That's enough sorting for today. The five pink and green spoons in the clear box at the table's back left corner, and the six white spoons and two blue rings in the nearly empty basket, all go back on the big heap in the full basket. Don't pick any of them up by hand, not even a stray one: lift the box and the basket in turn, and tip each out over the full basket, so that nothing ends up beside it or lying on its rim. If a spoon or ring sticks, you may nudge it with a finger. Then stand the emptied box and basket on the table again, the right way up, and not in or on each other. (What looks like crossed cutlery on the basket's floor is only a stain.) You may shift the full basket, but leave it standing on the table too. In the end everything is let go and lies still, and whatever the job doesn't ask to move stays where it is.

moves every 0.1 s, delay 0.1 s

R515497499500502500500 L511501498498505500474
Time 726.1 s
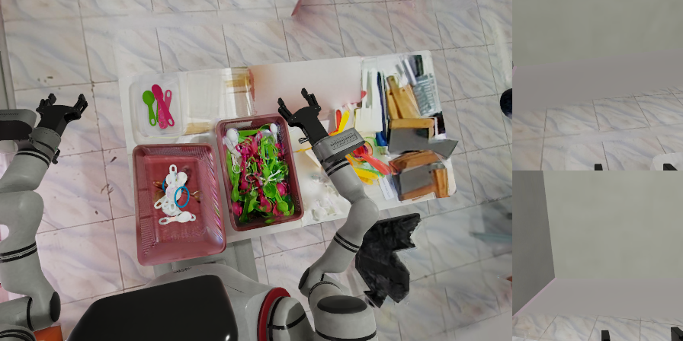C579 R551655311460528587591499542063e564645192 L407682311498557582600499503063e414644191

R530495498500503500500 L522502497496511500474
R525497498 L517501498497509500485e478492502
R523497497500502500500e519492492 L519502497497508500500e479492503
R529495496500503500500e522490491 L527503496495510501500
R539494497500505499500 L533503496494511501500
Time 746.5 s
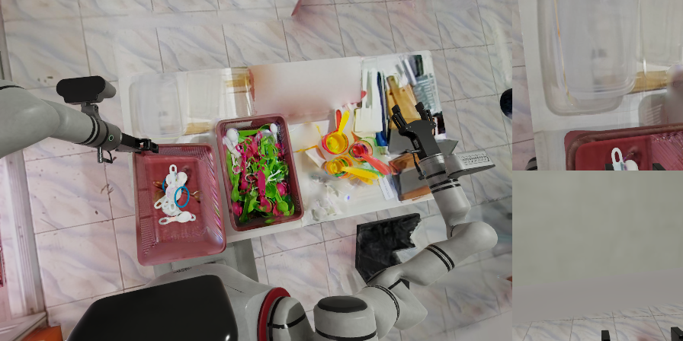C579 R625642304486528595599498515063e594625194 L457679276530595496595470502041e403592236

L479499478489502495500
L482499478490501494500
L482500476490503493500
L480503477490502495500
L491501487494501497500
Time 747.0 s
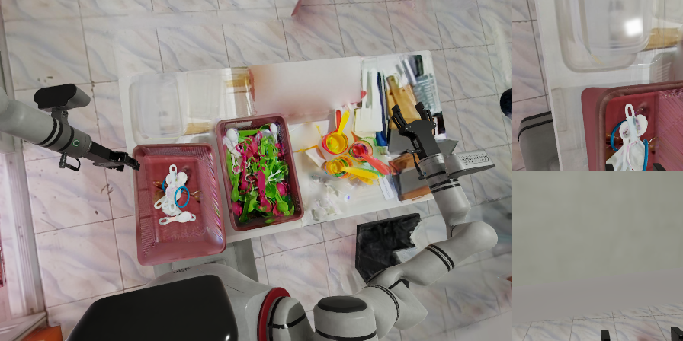C579 R625642304486528595599498515063e594625194 L446679264540589476591460503041e400596233

L493502490495501497500
L492502490495502497500
L492502489495501498500
L495501492496501498500
L494502493497501498500
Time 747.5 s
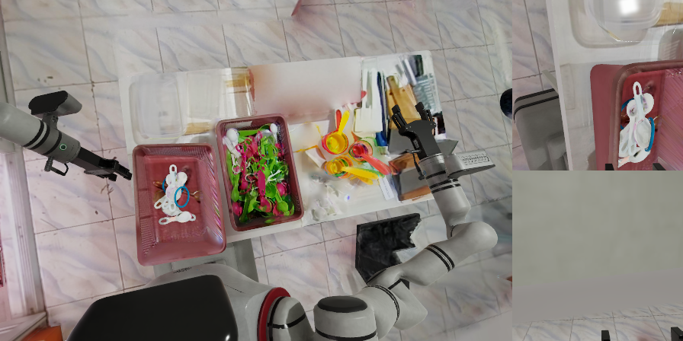C579 R625642304486528595599498515063e594625194 L442680258544584467589455505041e403598234

L495502494497501498500
L496501494497501499500
L497501494497501499500
L495501495
L497501497498501500500
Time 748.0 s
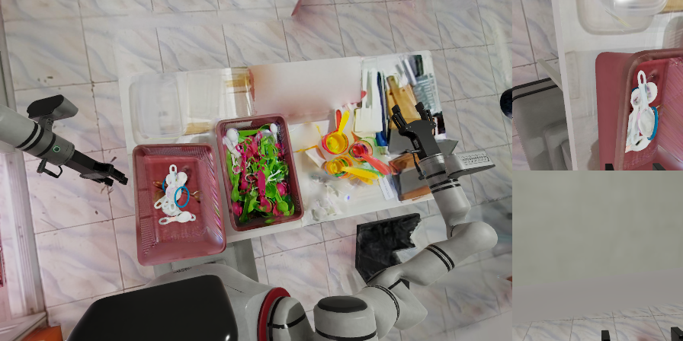C579 R625642304486528595599498515063e594625194 L439681255546580463588452506041e408600236

L498500499e510501504
Le502500500
Le495500498
Le494500498
Le493500498
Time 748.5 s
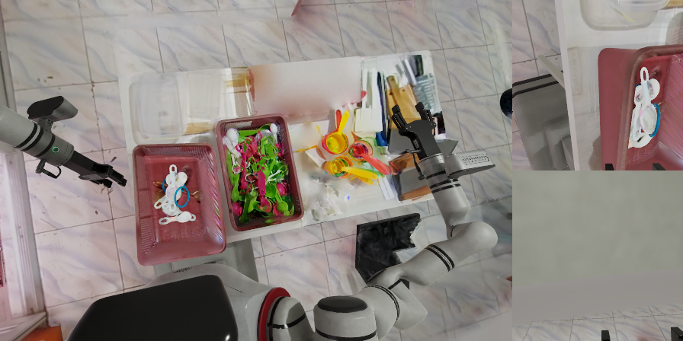C579 R625642304486528595599498515063e594625194 L439681254546580461588452507041e411600237

Le493500498
Le493500497
L508505497499500507500
L516510493497501515500
L514515491497503516500
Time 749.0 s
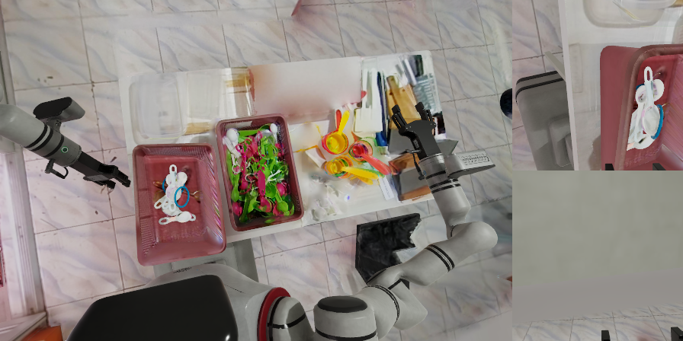C579 R625642304486528595599498515063e594625194 L442682253540582459591460509041e410601237

L513517492497502517500
L512519491497502515500
L509521490498503514500
L505522489499502509500
L505521490
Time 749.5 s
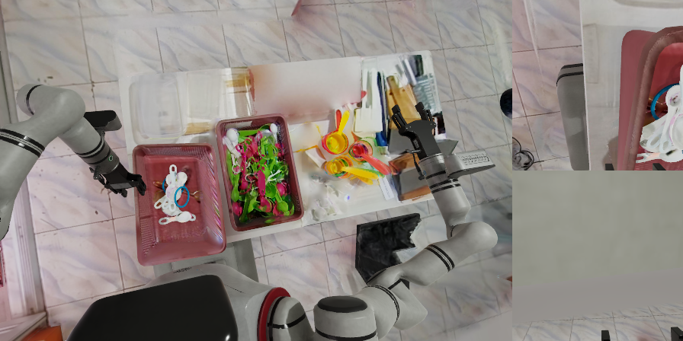C579 R625642304486528595599498515063e594625194 L448692247516587454599486508041e418603238

L501517493
L501512495
L500506498500500500460
L499503499500500500460
L499501501500500500473
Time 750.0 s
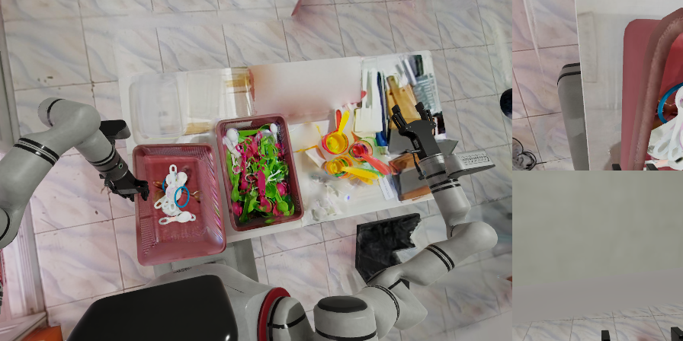C579 R625642304486528595599498515063e594625194 L449698244515587453599487507018e418607237

L499500501501500500492
L500500501501500501494
L499501501500500500494
L498501502500500500494
L498494502
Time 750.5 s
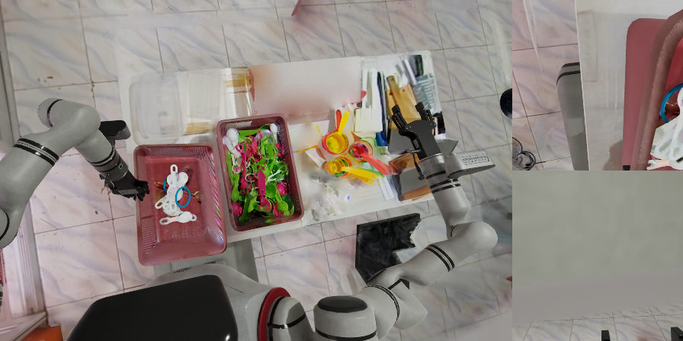C579 R625642304486528595599498515063e594625194 L449698244515587453599487508007e418606237

L498487503
L497476506
L498469508
L497464510
L497462510
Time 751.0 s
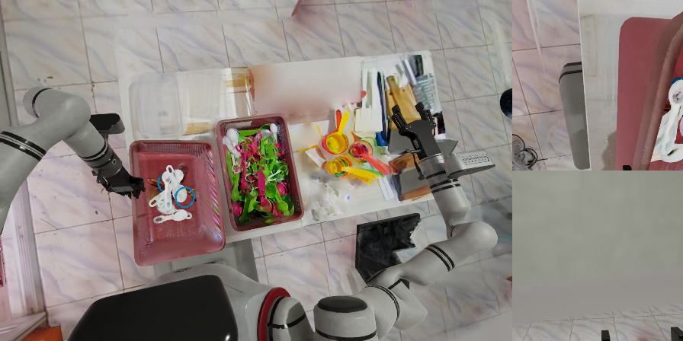C579 R625642304486528595599498515063e594625194 L448688246515587453599487508007e416602238

L499477507
L500492503
hold
hold
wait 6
L508487510503501498494
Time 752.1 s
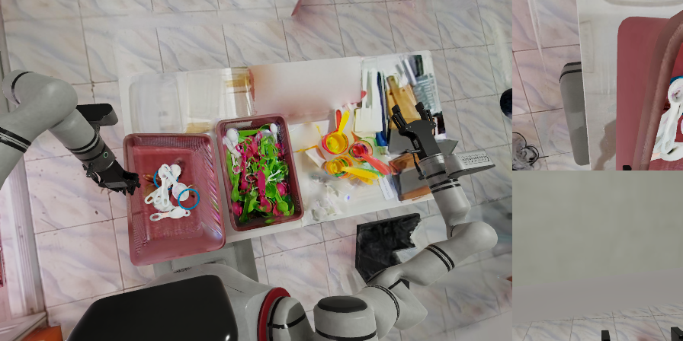C579 R625642304486528595599498515063e594625194 L447681248515587454599487508007e416596240

L515473520506501496494
L525465529509501491494
L529463531510502489494
L530470527509501490494
L529479522508501491494
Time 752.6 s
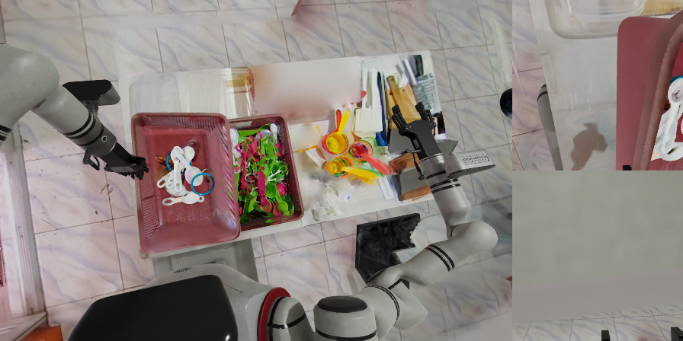C579 R625642304486528595599498515063e594625194 L458666260525590464596474503007e417589241

L527484520508501492494
L519489515506500494494
L521491514505500494494
L527491517507500493494
L535489519508500491494
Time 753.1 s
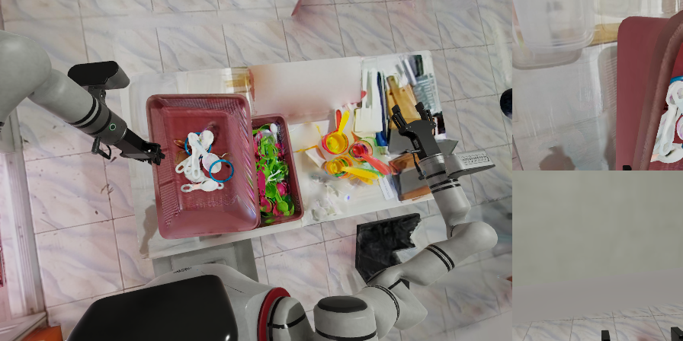C579 R625642304486528595599498515063e594625194 L470659268536589474593462498007e419586242

L524492513505500494494
L525495512506500495494
L531495515508500494494e505506501
L535494517508500493494
L523497512505499496494
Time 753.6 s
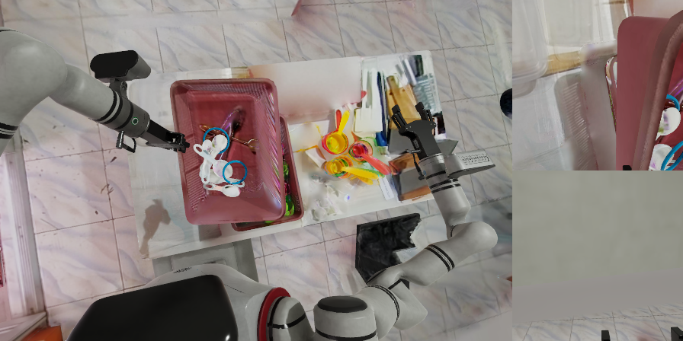C579 R625642304486528595599498515063e594625194 L484655275546587484588452492007e421587242

L525498511506499496494
L532498514507500495494
L537498516508500494494
L526499512506500497494
L526499511506500496494
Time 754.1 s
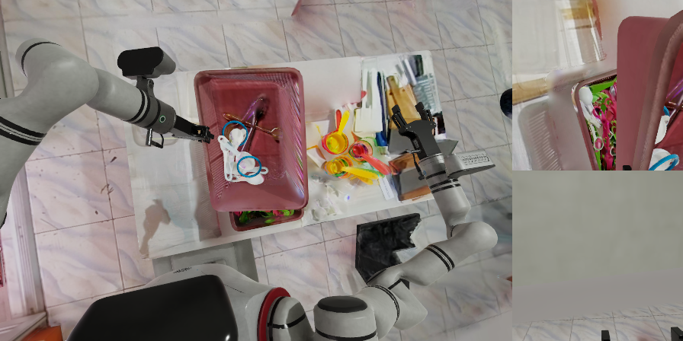C579 R625642304486528595599498515063e594625194 L498655281552585493584447486007e426588242

L532500514507500495494
L537500516508500494494
L527500511506500496494
L526500512507500496494
L532500515509501494494
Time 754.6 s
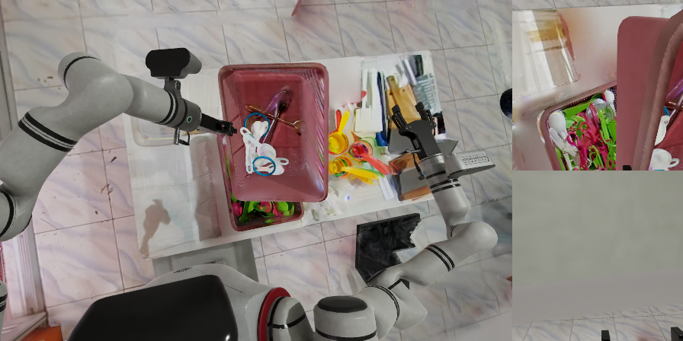C579 R625642304486528595599498515063e594625194 L512655286558582502580444480007e432591242

L537499516510501493494
L526499511506500495494
L526498512508502494494
L531497516512503492494
L529496514510502492494
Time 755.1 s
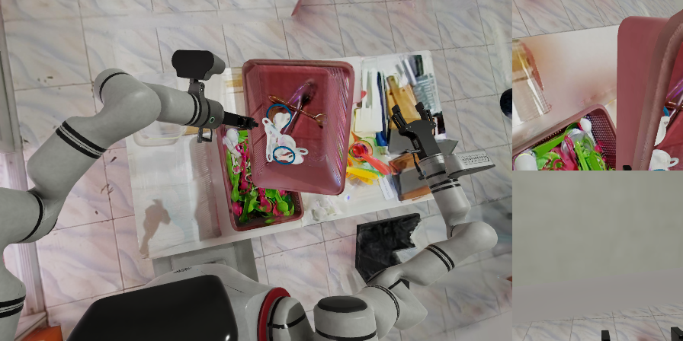C579 R625642304486528595599498515063e594625194 L527655292566574512573440467007e438595242

L523497513511503491494
L522496515514505489494
L517495512514506487494
L510495510512505487494
L502496506511504486494
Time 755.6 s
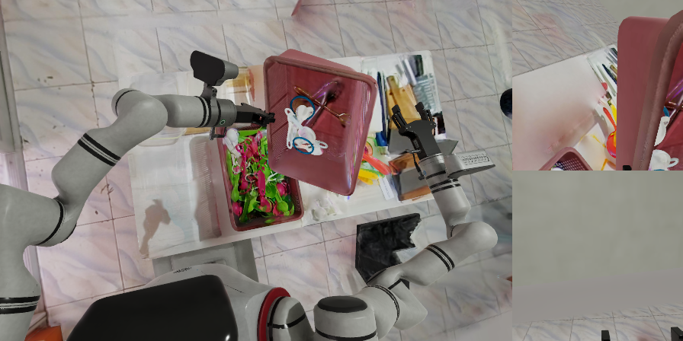C579 R625642304486528595599498515063e594625194 L538653298580557519557440444007e439604239

L498496503512504485494
L493498500512503485494
L490497497511502485494
L486498493510501485494
L484498489510501484494
